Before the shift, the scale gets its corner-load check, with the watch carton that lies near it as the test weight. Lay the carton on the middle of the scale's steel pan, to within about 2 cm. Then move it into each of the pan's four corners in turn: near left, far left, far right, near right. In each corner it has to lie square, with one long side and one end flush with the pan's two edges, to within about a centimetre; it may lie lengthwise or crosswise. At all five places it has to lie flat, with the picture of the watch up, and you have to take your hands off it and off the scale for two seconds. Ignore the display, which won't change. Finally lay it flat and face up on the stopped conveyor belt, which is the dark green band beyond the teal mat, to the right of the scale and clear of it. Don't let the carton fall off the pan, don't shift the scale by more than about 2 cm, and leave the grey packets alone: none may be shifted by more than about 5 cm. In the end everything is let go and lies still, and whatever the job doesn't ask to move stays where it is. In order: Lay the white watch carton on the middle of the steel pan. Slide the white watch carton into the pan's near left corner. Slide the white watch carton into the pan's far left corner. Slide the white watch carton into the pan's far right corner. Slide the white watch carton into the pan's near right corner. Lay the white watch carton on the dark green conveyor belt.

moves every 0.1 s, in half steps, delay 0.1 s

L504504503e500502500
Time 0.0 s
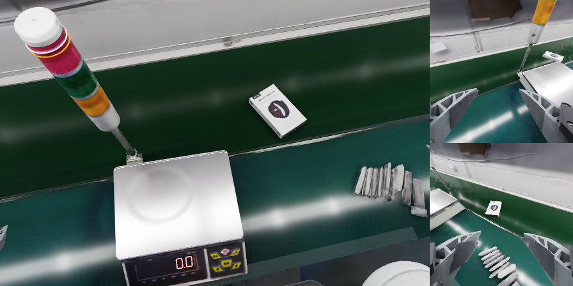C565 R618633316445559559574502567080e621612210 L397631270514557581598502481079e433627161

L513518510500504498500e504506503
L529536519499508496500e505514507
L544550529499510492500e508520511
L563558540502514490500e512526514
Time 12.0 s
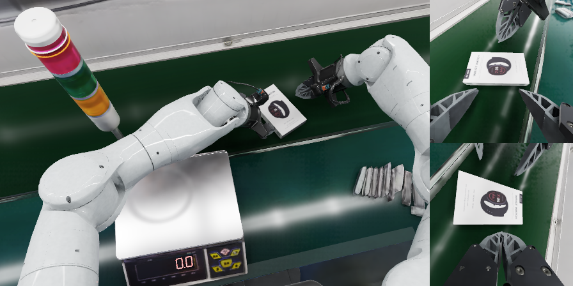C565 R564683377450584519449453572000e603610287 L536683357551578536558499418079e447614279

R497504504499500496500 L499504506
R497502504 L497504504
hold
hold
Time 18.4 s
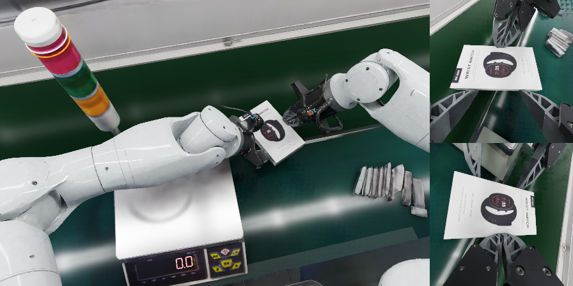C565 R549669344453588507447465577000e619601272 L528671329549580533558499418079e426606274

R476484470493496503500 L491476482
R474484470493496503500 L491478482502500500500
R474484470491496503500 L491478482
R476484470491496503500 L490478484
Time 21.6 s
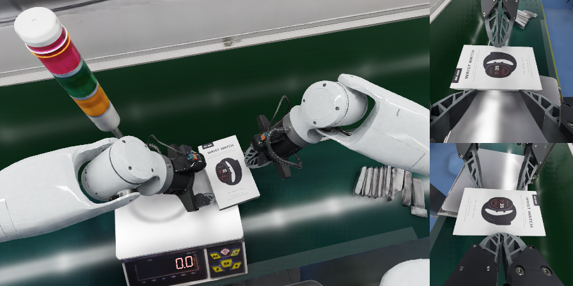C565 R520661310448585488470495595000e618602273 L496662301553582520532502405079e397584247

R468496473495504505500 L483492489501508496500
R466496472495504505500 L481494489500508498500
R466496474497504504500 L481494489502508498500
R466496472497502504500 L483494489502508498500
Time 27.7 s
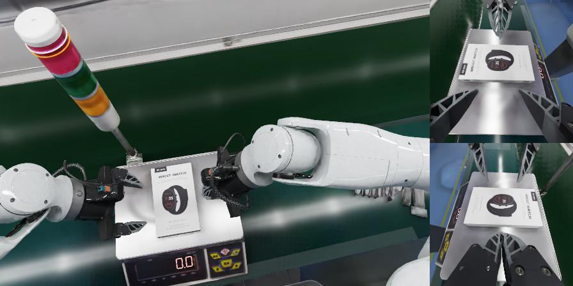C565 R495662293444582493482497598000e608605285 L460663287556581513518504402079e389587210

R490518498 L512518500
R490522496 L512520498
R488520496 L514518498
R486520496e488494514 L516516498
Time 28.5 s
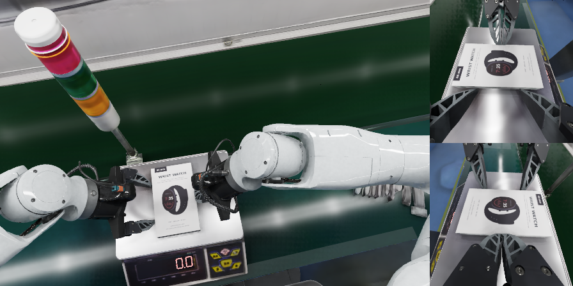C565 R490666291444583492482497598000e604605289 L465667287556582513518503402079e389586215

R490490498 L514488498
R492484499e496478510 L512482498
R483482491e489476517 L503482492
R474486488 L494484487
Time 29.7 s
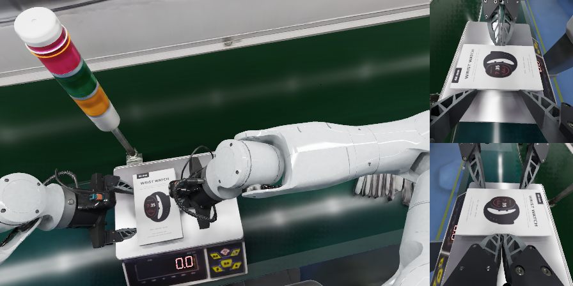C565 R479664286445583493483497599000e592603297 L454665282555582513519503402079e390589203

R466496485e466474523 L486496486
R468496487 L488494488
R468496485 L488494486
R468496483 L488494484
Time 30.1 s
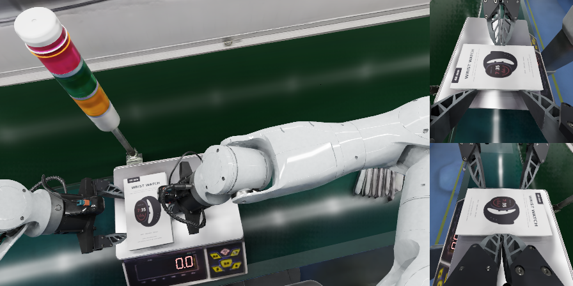C565 R474664284445583493483497598000e586600301 L449665280555582513519503402079e391591198

R468496483e465476519 L488494484
R468496485e462466520 L488496486
R470498487 L490498488
R470502487 L490500488
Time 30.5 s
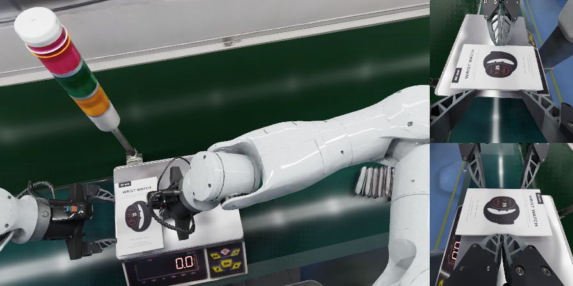C565 R469665281445583493483497599000e580598303 L444665277555582513519503402079e392592193

R478500488e474480510 L498500490
R487506492e482472509 L507506493
R492508497 L512510498
R500508498 L507508497
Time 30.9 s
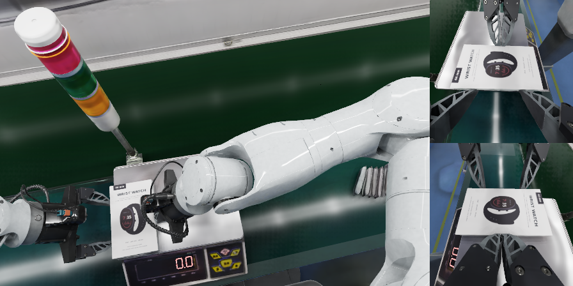C565 R467666281445583493483497599000e577595305 L443667276555582513519503402079e393593192

R505504497 L501504496
R510502498e506478501 L497504495
R512504500e506474501 L495504495
R519498507 L487498494
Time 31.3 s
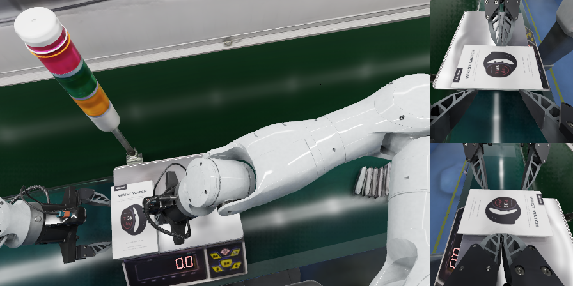C565 R468667280444582493482497598000e578593304 L442667276556582513518504402079e393593191

R523490506 L481490493
R523484506 L480482497
R519480505 L482478499
R512488504e510478498 L490486500
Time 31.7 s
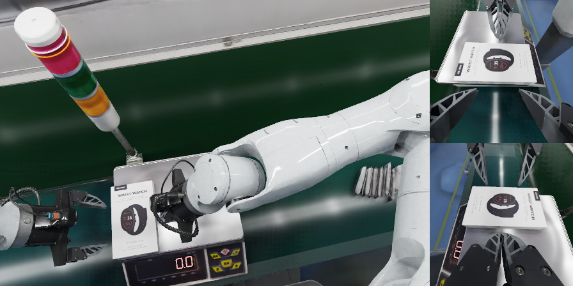C565 R472664281444582492482497598000e581590304 L438665274556582512518502402079e394593190

R504496503e502482500 L498494502
R504502503
hold
hold
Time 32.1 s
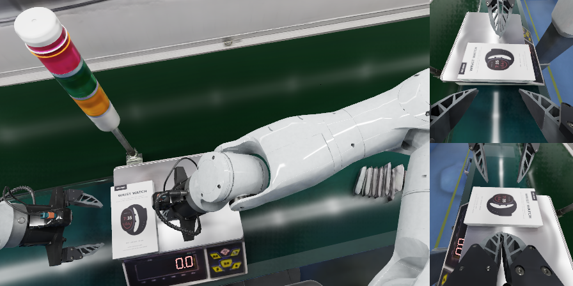C565 R473663281444582493483497598000e582588304 L437664274556582513518503402079e394594189

hold
hold
hold
hold
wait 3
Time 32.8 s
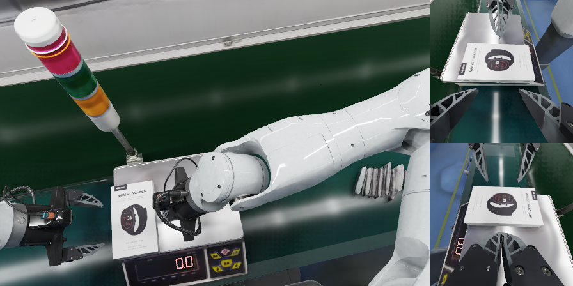C565 R473663281444583493483497598000e582588304 L438664274557582513518503402079e394594189

hold
hold
hold
hold
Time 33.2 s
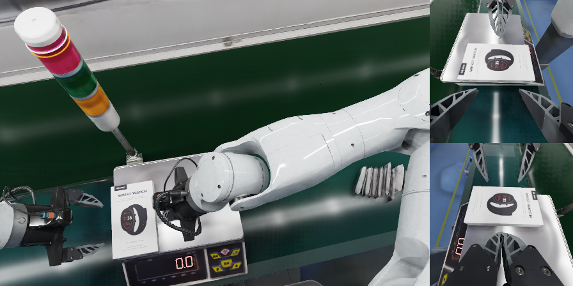C565 R473663281444583493483497598000e582588304 L438664274557582513518503402079e394594189

hold
hold
hold
hold
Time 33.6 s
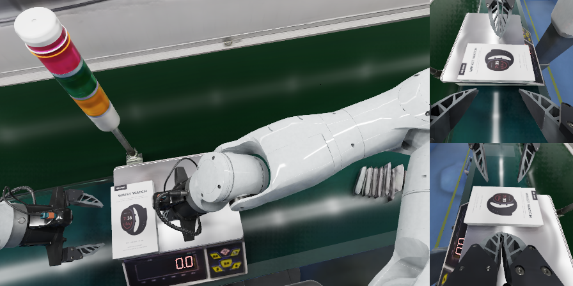C565 R473663281444583493483497598000e582588304 L438664274557582513518503402079e394594189

hold
hold
hold
hold
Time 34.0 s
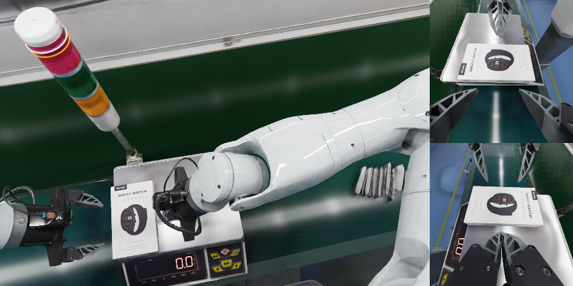C565 R473663281444583493483497598000e582588304 L438664274557582513518503402079e394594189

hold
R492508499 L508508503
R486518498 L514518504
R482524497 L518522501
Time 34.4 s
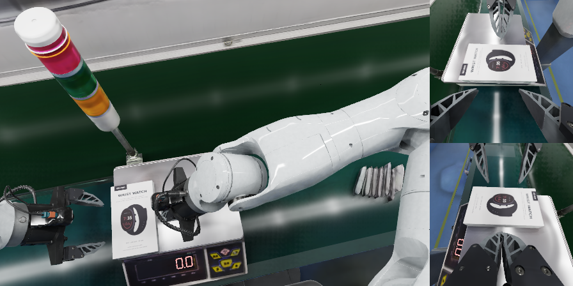C565 R471664281444582493482497598000e580588304 L439665276556581514518504402079e394593190

R483524495 L521522497
R483514495 L518514499
R484506496 L516508498
R486498498 L514502500
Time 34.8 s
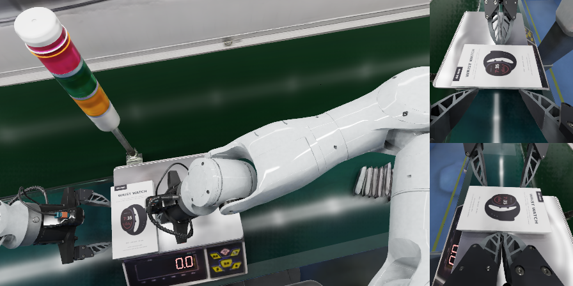C565 R468667280444583493482497598000e576590305 L442667276557581513518504402079e393593192

R486494498e483488505 L516498500
R490488500e487482504 L512490500
R492480501 L512482500
R488480510 L509482509
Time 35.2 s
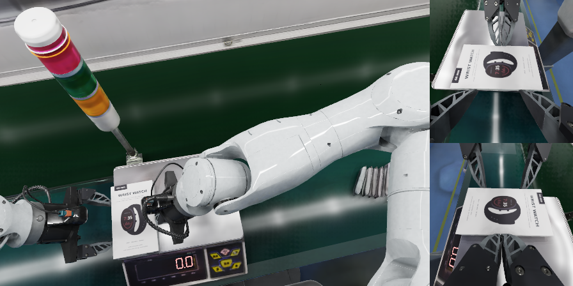C565 R468666280446584493483497598000e574588306 L443666276555582513519503402079e392592193

R487482520 L507486519
R486484528 L506490527
R486486528 L506494527500504498500
R486488528 L506496527
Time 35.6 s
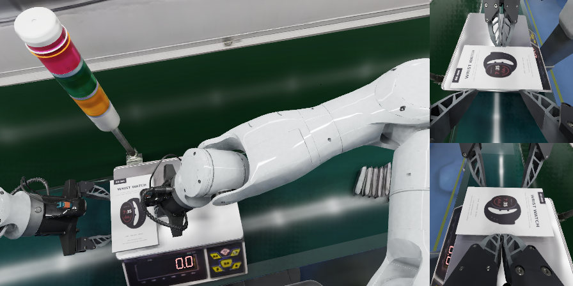C565 R467665285446584492482498598000e574586306 L442665281555582513518503402079e391591197

R486488528 L506496529
R485488530499502506500 L506496527
R486488528 L504496527
R486492526e494488501 L506500525
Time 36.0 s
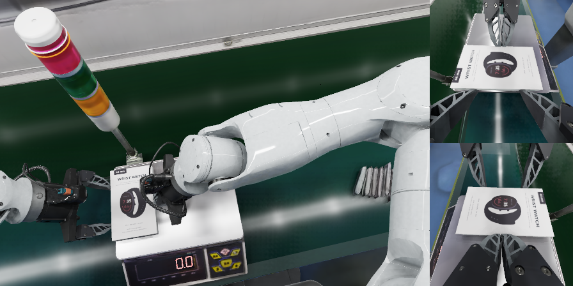C565 R466665290445583492483498599000e574585306 L441665287555582512518503402079e390589203

R486496524e492490501 L507502523
R488496514 L508502513
R489500504 L510506504
R490506498 L510512498
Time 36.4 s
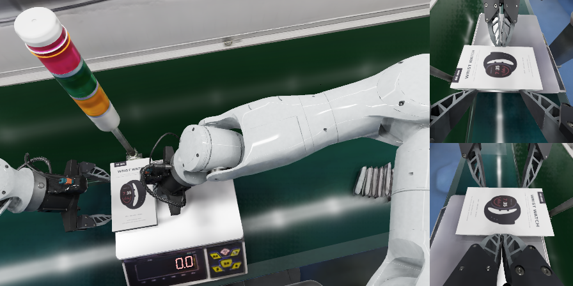C565 R466666294445583493484497599000e574584306 L441665290555582513518504402079e389588207

R496504497 L503512494
R502500498 L497508493
R508500501 L495506493
R510502502 L493508495
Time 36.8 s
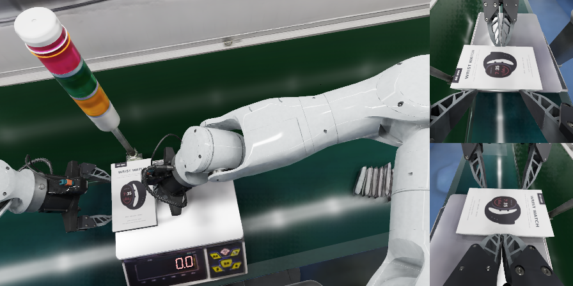C565 R466666294444582493483497598000e575584306 L440667290557581512516504401079e389588208

R516496502 L483500495
R522488503 L477492494
R521480505 L476484498
R519478505 L480478501
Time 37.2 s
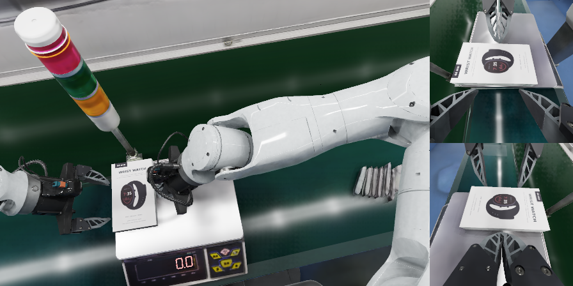C565 R469665294443582492483497598000e578583305 L437665288557581511516502401079e389588206

R512486504 L488486502
R504494503 L493496503
L496502501
L496502499
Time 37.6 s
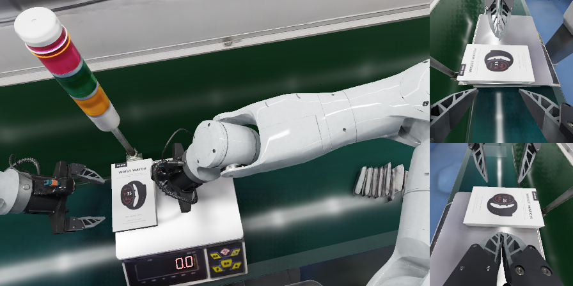C565 R471663295444582492483497598000e580582304 L436663289557581512516503401079e390588205

hold
hold
hold
hold
hold
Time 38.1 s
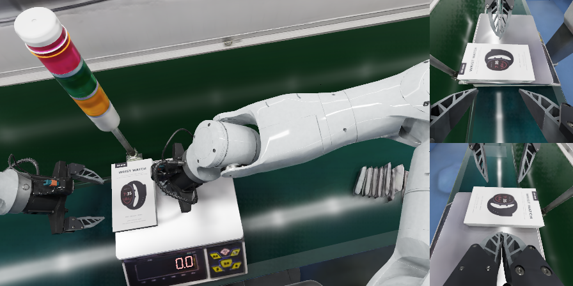C565 R471663295444582492483497599000e580582304 L436663289557582512517503401079e390589205

hold
hold
hold
hold
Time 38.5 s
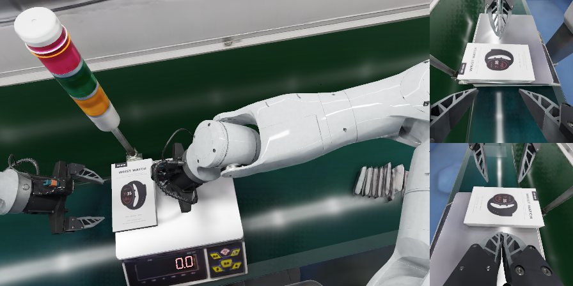C565 R471663295444582492483497599000e580582304 L436663289557582512517503401079e390589205

hold
hold
hold
hold
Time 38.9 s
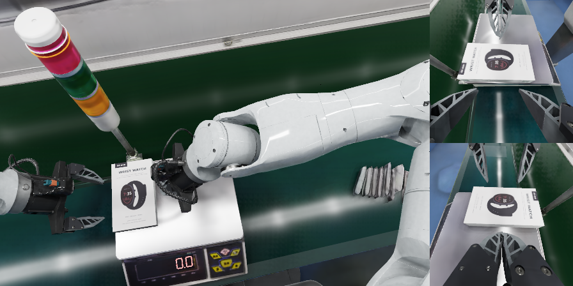C565 R471663295444582493483497599000e580582304 L436663289557582512517503401079e390589205

hold
hold
hold
hold
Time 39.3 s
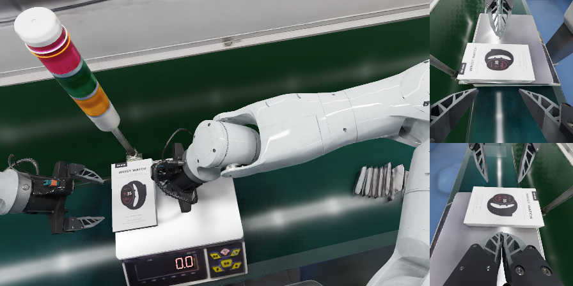C565 R471663295444582493483497599000e580582304 L436663289557582512517503401079e390589205

hold
hold
hold
R492508499 L508508503
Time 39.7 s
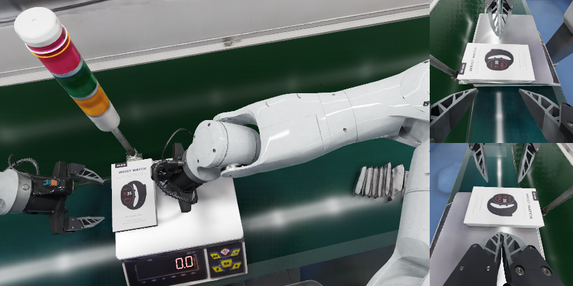C565 R471663295444582493483497599000e580583304 L436663289557582512517503401079e390588205

R486516498 L514518504
R483522495 L520522501
R481522495 L520520499
R483516495 L520512501
